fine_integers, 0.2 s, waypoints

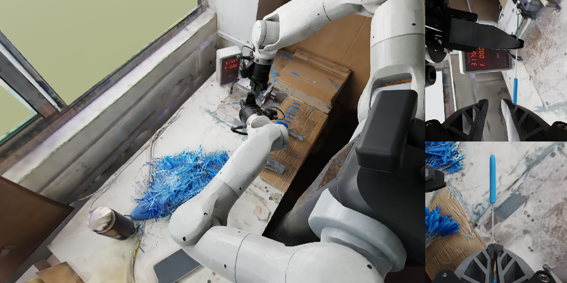R 355 -319 150, -12 36 -92, 66 -66 -35, 1. L 379 -243 194, 64 -64 -42, -30 30 -91, 15. Camera 171 270 833, 28 -42 -87, -83 -56 0
35537,-31921,15019,-25576,-10109,-299,68,37911,-24306,19395,-8994,21730,-13844,1524

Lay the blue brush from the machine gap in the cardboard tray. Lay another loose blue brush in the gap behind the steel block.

35718,-32313,15133,-25644,-10163,-433,0,37963,-24279,19363,-8998,21721,-13856,1576
